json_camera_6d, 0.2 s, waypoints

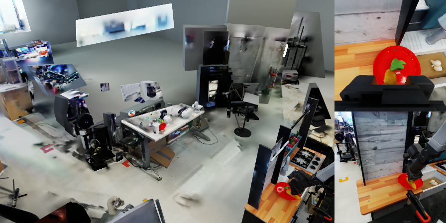R 972 635 1722, -32 51 80, 80 -31 51, 24. Camera 1551, 0 -87 -49
{"arm": {"position": [0.972, 0.635, 1.722], "rotation": [-0.507, -0.804, 0.311, 0.802, -0.308, 0.511], "gripper": 0.024}}

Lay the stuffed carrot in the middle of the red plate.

{"arm": {"position": [0.973, 0.607, 1.749], "rotation": [-0.552, -0.814, 0.183, 0.710, -0.344, 0.614], "gripper": 0.018}}
